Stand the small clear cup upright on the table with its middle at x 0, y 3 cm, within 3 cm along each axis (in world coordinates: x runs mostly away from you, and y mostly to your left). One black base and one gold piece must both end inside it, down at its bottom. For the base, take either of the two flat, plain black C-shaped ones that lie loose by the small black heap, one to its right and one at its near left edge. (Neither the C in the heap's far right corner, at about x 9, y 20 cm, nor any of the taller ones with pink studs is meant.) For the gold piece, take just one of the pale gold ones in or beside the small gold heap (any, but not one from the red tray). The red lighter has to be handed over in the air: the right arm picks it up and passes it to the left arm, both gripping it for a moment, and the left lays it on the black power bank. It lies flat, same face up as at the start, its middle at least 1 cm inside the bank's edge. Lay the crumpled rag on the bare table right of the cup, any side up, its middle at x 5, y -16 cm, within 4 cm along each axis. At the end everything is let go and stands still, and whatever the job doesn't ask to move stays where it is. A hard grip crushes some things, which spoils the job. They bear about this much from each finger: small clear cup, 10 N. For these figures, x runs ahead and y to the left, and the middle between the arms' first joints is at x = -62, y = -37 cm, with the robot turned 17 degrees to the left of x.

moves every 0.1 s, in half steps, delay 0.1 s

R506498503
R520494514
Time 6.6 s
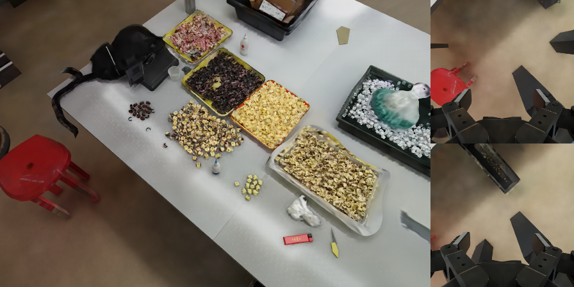C563 R477633192500600499515499401085 L380632271499600499515499401085

R544488532
R574484553
R606484578
R637488603
R664498626
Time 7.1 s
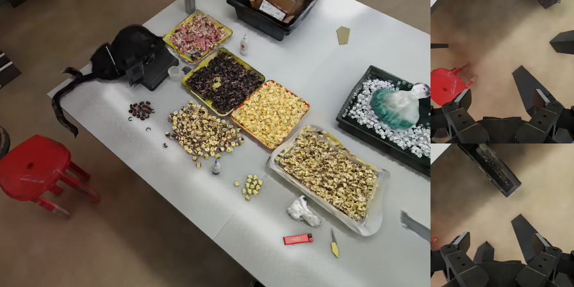C563 R483632196500600499515499401085 L380632271499600499515499401085

R687514652
R705536674
R660538639
R665560652501502501500
R669586665
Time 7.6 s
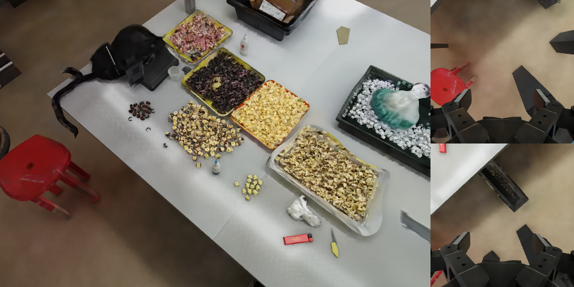C563 R512633219500600499515499401085 L380632271499600499515499401085

R632576634
R642602652
R644630665
R612610634
R617636647
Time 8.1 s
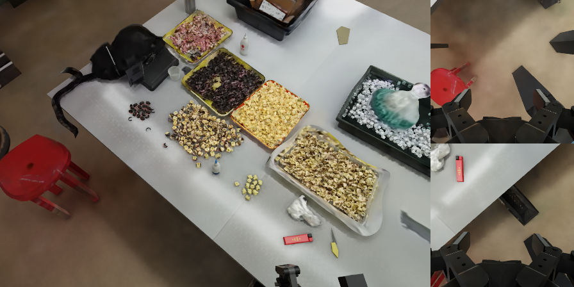C563 R534646241500600499514499401085 L380632271499600499515499401085

R611658653
R608684661
R582652628
R571658622501500499500
R560656611
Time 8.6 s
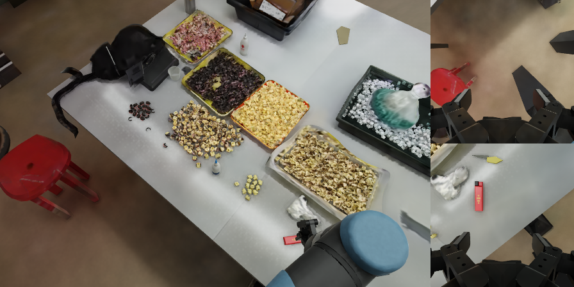C563 R551668263500600499514499401085 L380632271499600499515499401085

R551656603
R541642590
R528614569
R515578545
R507548527
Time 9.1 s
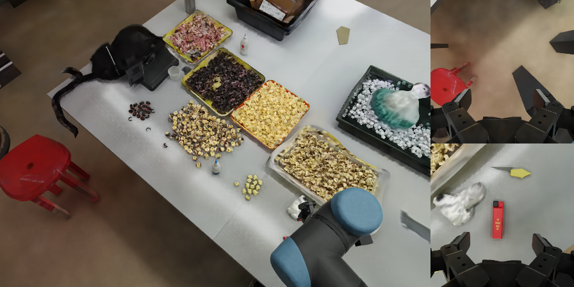C563 R559688277501600500514500401085 L380632271499600499515499401085

R503528514
R499516507
R499512504
R497508503
R496508501
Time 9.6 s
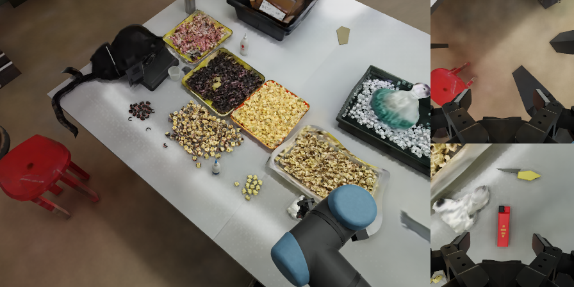C563 R560692279501600500514500401085 L380632271499600499515499401085

R497504500
hold
hold
hold
R507508498499502501467
R514512497499502501467
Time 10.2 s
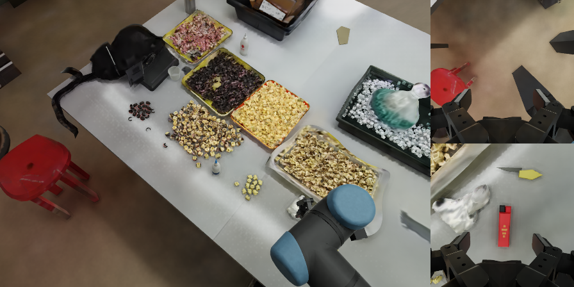C563 R560693280500600500514500401085 L380632271499600499515499401085

R521516495500502500467
R524520495
R524522495500502500477
R521522495500502500491
R518522496
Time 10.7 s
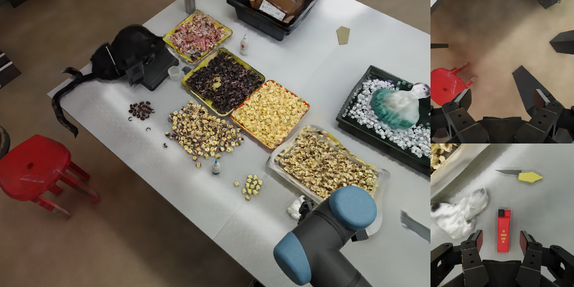C563 R561696280500600500513500401052 L380632271499600499515499401085

R517520497
R515518496
R514516497
R514514497
R514512497
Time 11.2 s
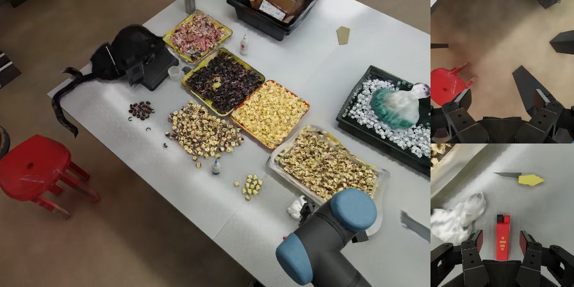C563 R563699279500600499513499401051 L380632271499600499515499401085

R513510496
R511510497
R508510497
R508508497
R508508497
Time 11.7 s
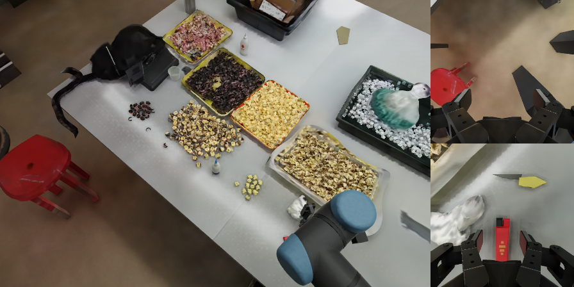C563 R564701279500600499513499401051 L380632271499600499515499401085

R506508497
R506508497
R506508497
R504508496
R504508496
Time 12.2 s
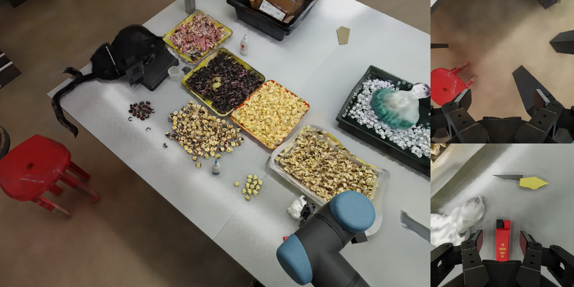C563 R564702280500600500513500401051 L380632271499600499515499401085

R504508496
R504508496
R504508496
R504510496
R504508496
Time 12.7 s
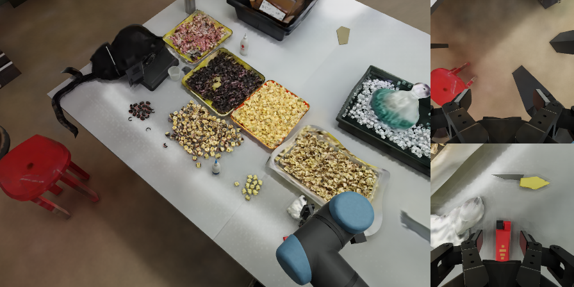C563 R564703280500600500513500401051 L380632271499600499515499401085

R504506496
R504504496
R504502496
R504502496
R503500497
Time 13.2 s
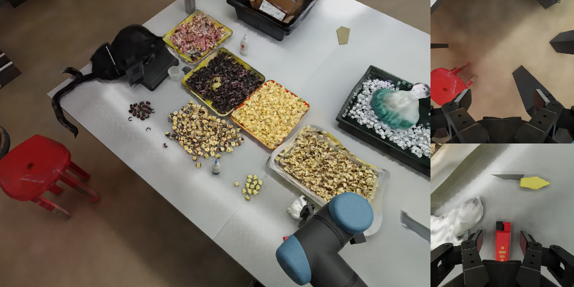C563 R564704279500600500513500401051 L380632271499600499515499401085

hold
hold
hold
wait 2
R500500500500500500460
R500500500500500500460
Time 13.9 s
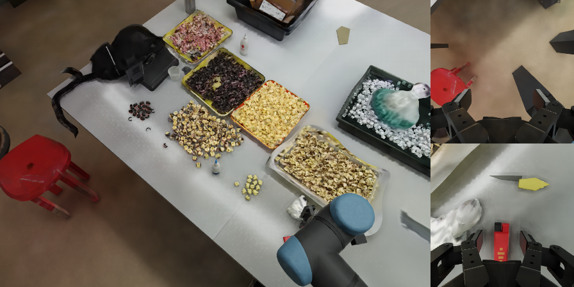C563 R565704279500600500513500401051 L380632271499600499515499401085

R500500500500500500460
hold
R500500500500500500460
R500500500500500500473
R500500500500500500480
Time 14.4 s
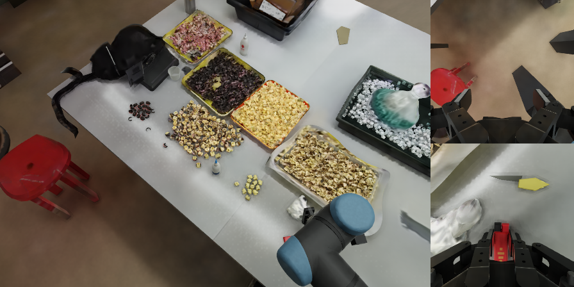C563 R565704279500600500513500401020 L380632271499600499515499401085

R500500500500500500480
R500500500500500500480
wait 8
R496480501
R490462504
R458438518
R428418534501502499490
R396400550
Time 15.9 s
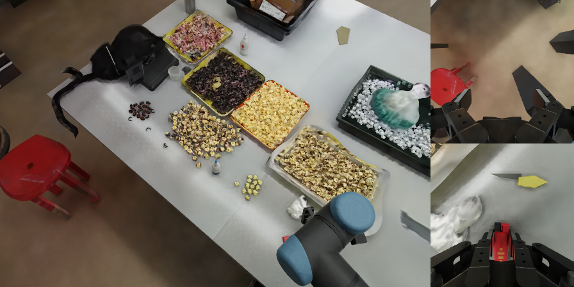C563 R563702279499600499513499401020 L380632271499600499515499401085

R371390561
R395410551
R386406554501502499490
R379404555
R365394561500504500490
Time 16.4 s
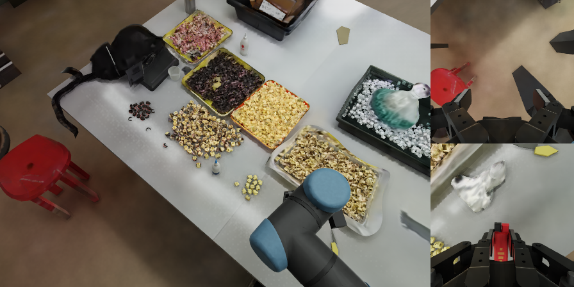C563 R547689287500600499512499401020 L380632271499600499515499401085

R390412550
R383408554
R378404557
R367392563501504499490
R392410551
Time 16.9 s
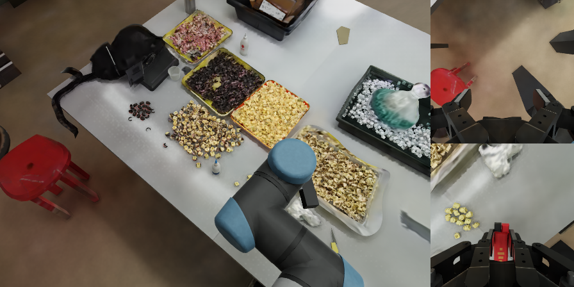C563 R532678294499600499510499401020 L380632271499600499515499401085

R385404553
R378400557
R365392561
R392410551
R383406554504502499490
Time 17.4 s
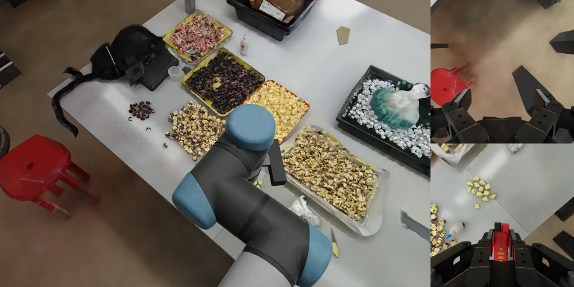C563 R512664303499600499509499400020 L380632271499600499515499401085

R383404554
R375398557503504500490
R389408551
R407422541
R433442529
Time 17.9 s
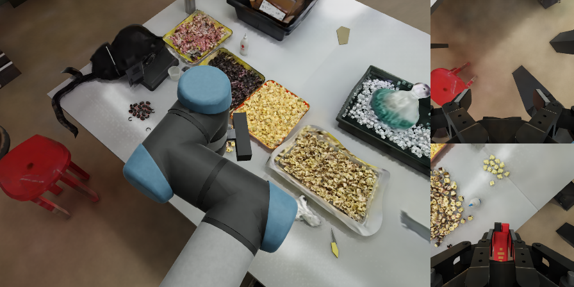C563 R495651310499600499507499400020 L380632271499600499515499401085

R452458520
R469472515
R479480510
R487488507
R492492506
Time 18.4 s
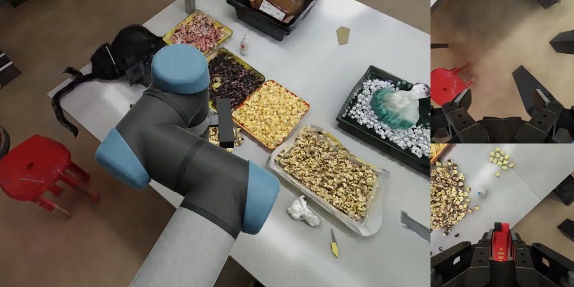C563 R488646313499600499507500400020 L380632271499600499515499401085

R493494504
R494496503
R497498503
hold
hold
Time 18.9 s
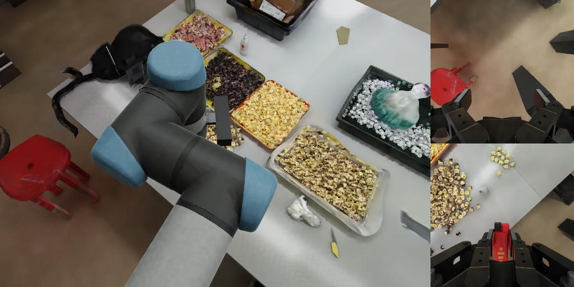C563 R487645314499600500507500400020 L380632271499600499515499401085

hold
L509500503
L531498511500500494500
L565496525500500489500
L608492541501500482500
L652490559502500472500
L691490574502500466500
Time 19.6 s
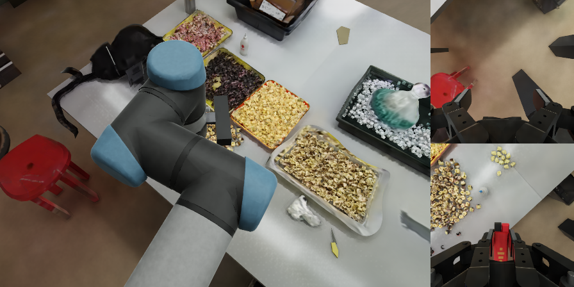C563 R487645314499600500507500400020 L386632274503600499515499401085

L725494587504502459500
L749498600505502455500
L698500581504502465500
L706506586504504462500
L713514593504504459500
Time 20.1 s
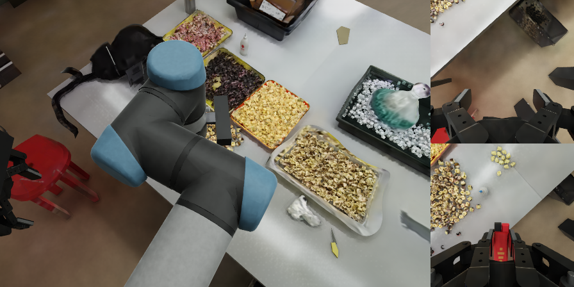C563 R487645314499600500507500400020 L417632286522598501514497401085

L731524601505506455500
L741532608508506452500
L685528585507504462500
L675534581508504463500
L661538578507506465500
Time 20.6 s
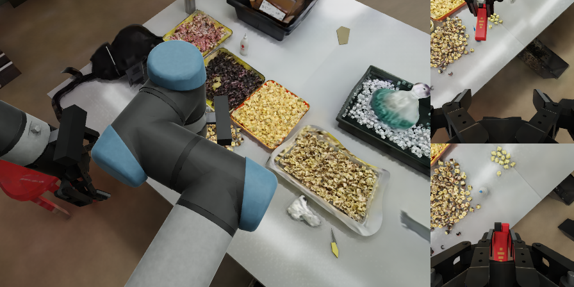C563 R487645314499600500507500400020 L447635299541591502511497401085

L655542576507506465500
L642542572507506467500
L620538561507506470500
L588530544505504477500
L557520530504502484500
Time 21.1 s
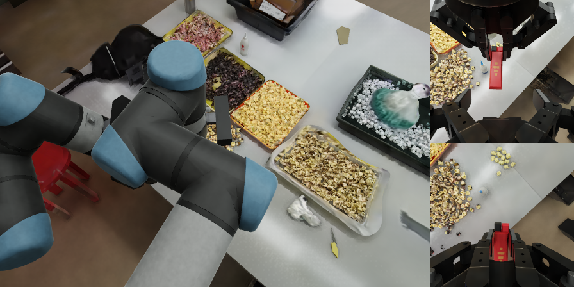C563 R487645314499600500507500400020 L471642310557582504508499400085

L533510518503502491500
L517504511
L510500507
L506500506
L504498504
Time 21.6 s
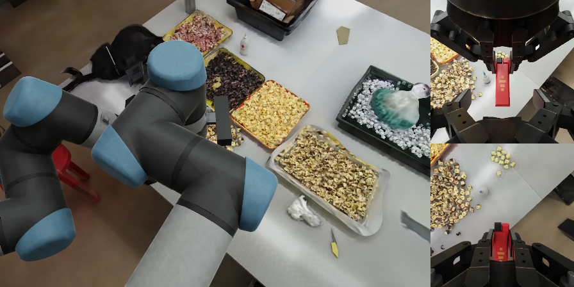C563 R487645314499600500507500400020 L476644313561579504507500400085

L503498503
hold
hold
hold
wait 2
L500502497500500500460
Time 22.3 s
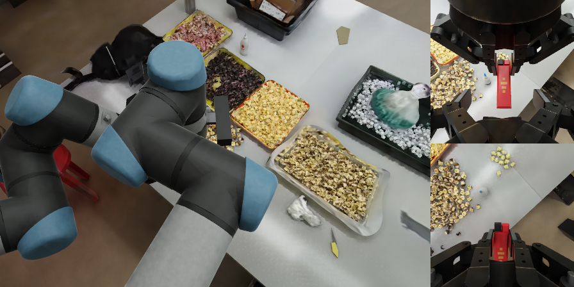C563 R487645314499600500507500400020 L477644313562579504506500400085

L500504497500500500460
L500506494500500500460
L500506494
L499506496499500501460
L499504496499500501460
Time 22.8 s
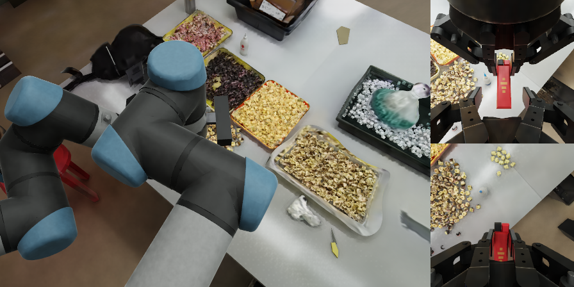C563 R487645314499600500507500400020 L477644313562579504507500400051

L499504496499500501460
L499504496499500501460
L500502497500500500464
L500502497500500500478
L500502500500500500480
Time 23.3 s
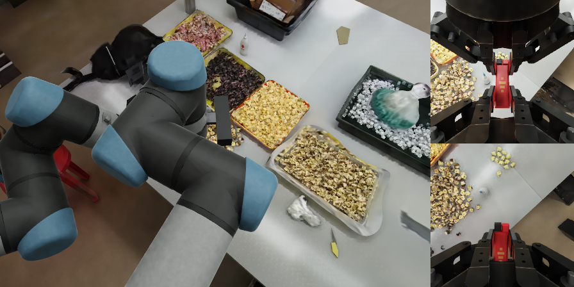C563 R488645314499600500507500400020 L477644313562579504506500400020

L500502500500500500480
L500500500500500500480
hold
R499500499500500500530
R499500499500500500530
R499500499500500500530
R499498499500500500530
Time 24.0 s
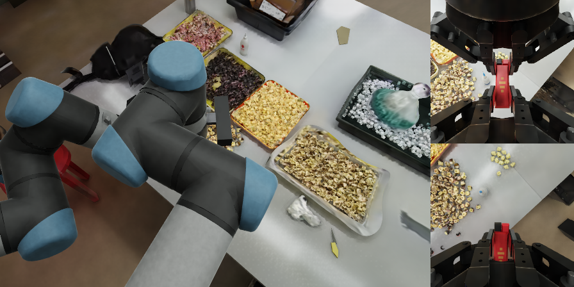C563 R487645314499600500507500400021 L477644313562579504507500400020

R499498499501500499527
R500496500501500499512
R500496500
R500494500
R499496501
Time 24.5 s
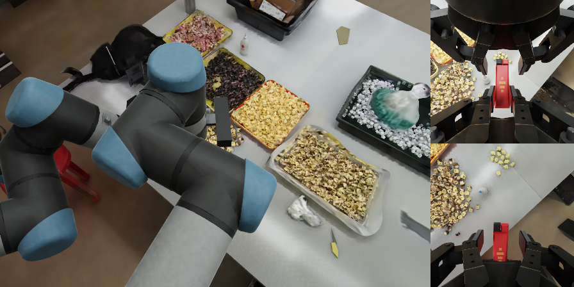C563 R487645314500600500507500400050 L477644313561579504506500400020

hold
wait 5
R503484500
R506470500
R521458495500510500500
R535452490500522500500
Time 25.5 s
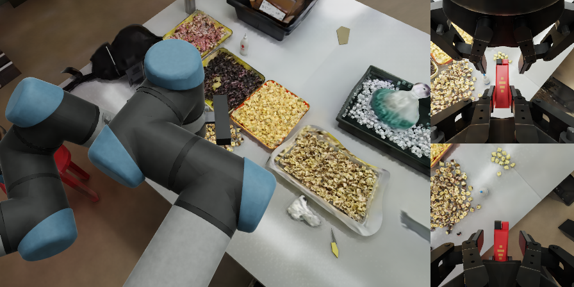C563 R487644314500600500507500400050 L477644313562579504506500400020

R559448482499534501500
R577446478499544501500
R585450476499548501500
R585452476499548501500
R570464479499540501500
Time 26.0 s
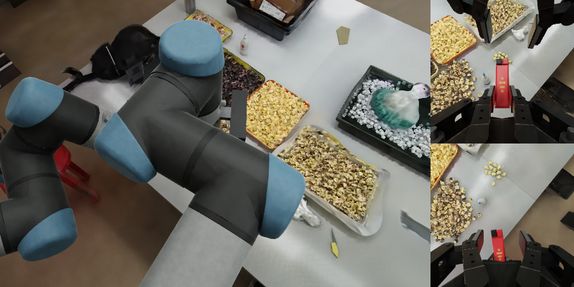C563 R494635312500600501493501400050 L477644313562579504506500400020

R558474484499532501500
R542486488499522501500
R530494493499516501500
R521500495499510501500
R514504497499506501500
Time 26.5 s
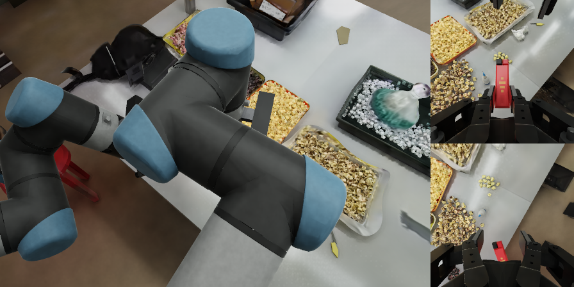C563 R503629309500600501475501403050 L477644313562579504507500400020

R511508497
R510508498
R507510498
R506510500
R504508501
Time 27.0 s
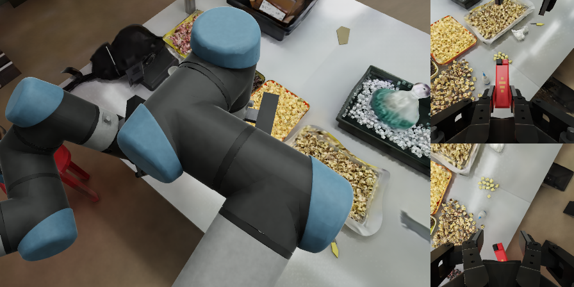C563 R504629309500600500473500404050 L477644313562579504507500400020

R501504501
hold
hold
L502504518500496500490
L507516568500484503490
L509536646500466503490
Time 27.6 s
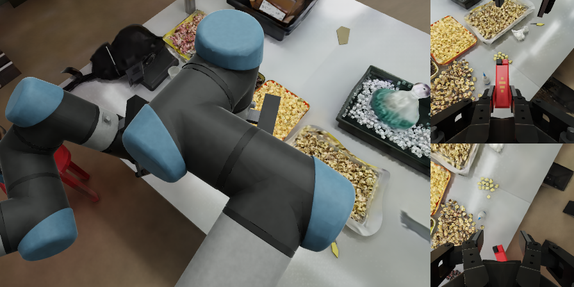C563 R504630309499600500473500404050 L477644313562579504507500400020

L505562733499446504490
L501558708500452503490
L484582769500438503490
L482566705499452501490
L458592766499438501490
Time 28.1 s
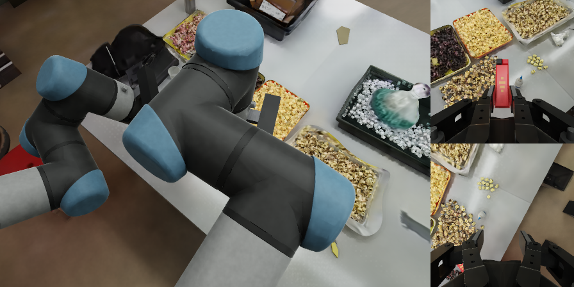C563 R504630309499600500473500404050 L478651341558580518529500404020

L462574706499452501490
L430604767500438500490
L439584706500452500490
L403612755500438500490
L421590693500452500490
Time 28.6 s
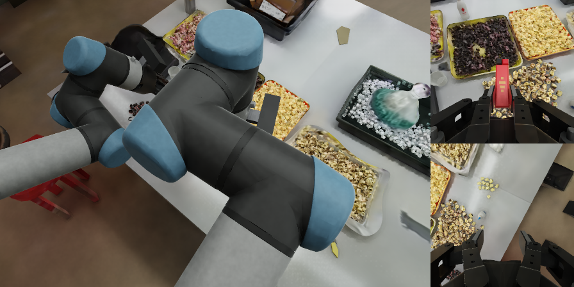C563 R504630309499600500473500404050 L471663377550580533555500417020

L387612728500442500490
L409588671500456500490
L385604687501450499490
L377606679501452499490
L388594653501458499490
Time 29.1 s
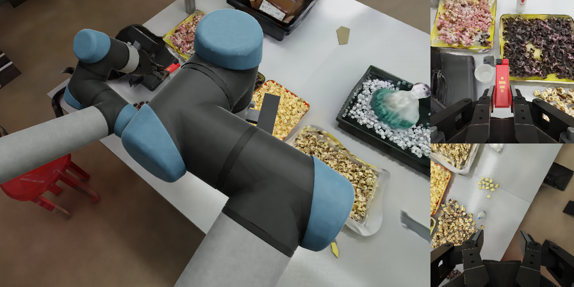C563 R504629309499600500473500404050 L457677407540579546575500434020

L414572609501470499490
L444548566500482500490
L469528534500490500490
L483518517
L492512509
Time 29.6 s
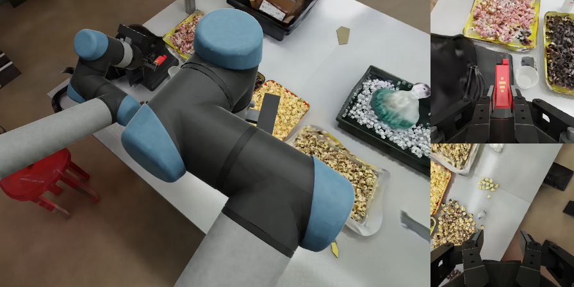C563 R504629309500600500473500404050 L446686423533579552584500446020

L496510504
L496508501
L497504500
L500502500
hold
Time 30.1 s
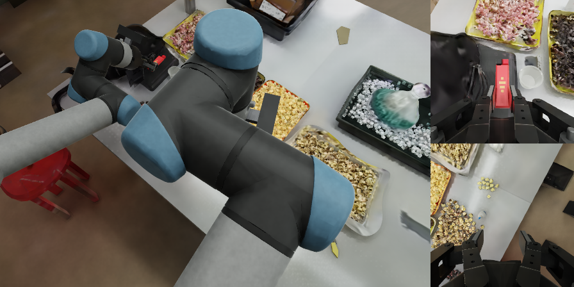C563 R504629309500600500473500404050 L445688424533579552585500447020

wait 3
L504518499
L511554500
L516574498
L514564500
L513546498
L508526497
L507512498
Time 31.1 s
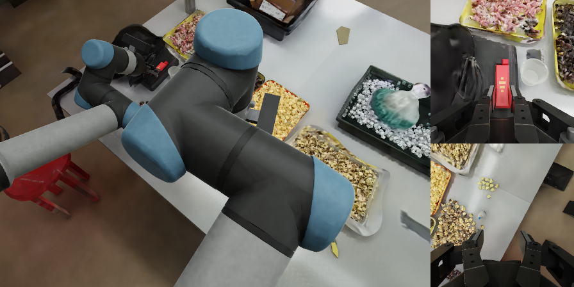C563 R504629309500600500473500404050 L446695424533579552585500447020

L504506499
L504502499
hold
hold
hold
L500498500500500500540
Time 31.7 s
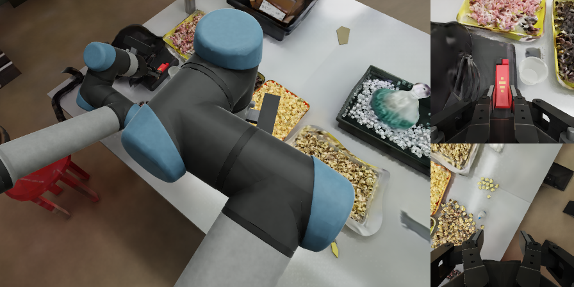C563 R504629309500600500473500404050 L446697423533579552584500446020

L500498500500500500540
L503482500500500500540
L506464500501500499540
L528448497511502491534
L548434494524504484518
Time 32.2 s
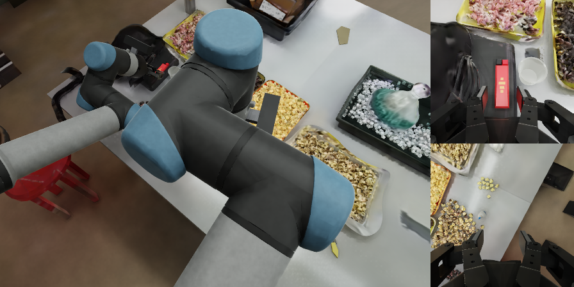C563 R504629309500600500473500404050 L447696423533579552584500446049

L571426491534504477500
L582426488541506473500
L573436488538504475500
L561448489531504480500
L542468491521502487500
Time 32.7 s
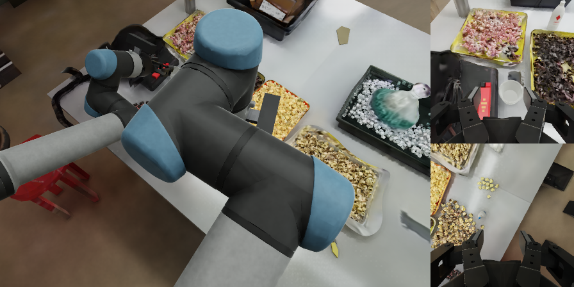C563 R504629309500600500473500404050 L457686422542565563583500445060

L528482491514502491500
L517492494508502494500
L510498496
L504504496
L501506499
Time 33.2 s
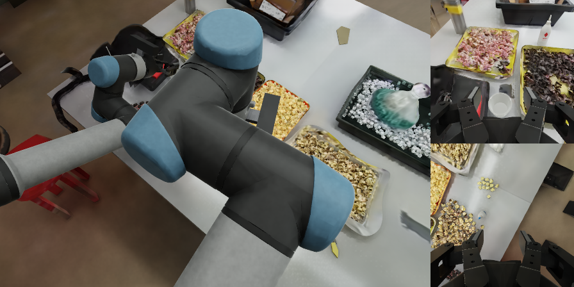C563 R504629309500600500473500404050 L461682422546557568583500444060

L500508497
L499508499
L499506499
L499506499
hold
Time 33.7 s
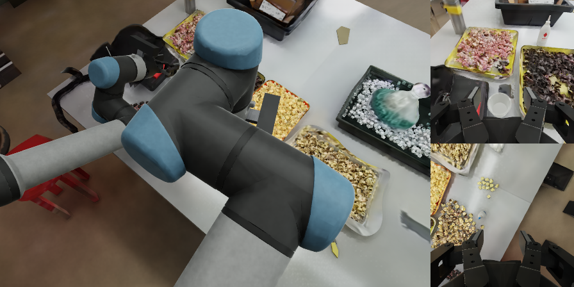C563 R504629309500600500473500404050 L462682421546557568583500444060

hold
hold
hold
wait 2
L507526513
L520580534
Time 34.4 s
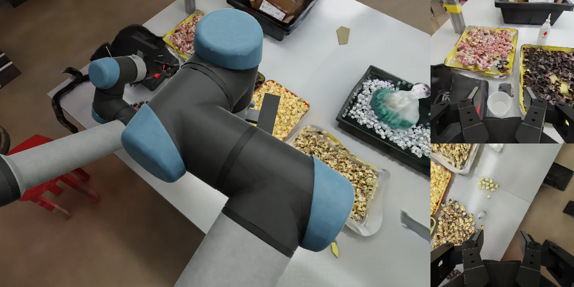C563 R504629309500600500473500404050 L461683421546557567582500443060

L525606544
L522592538
L515566528
L506536517
L502516510
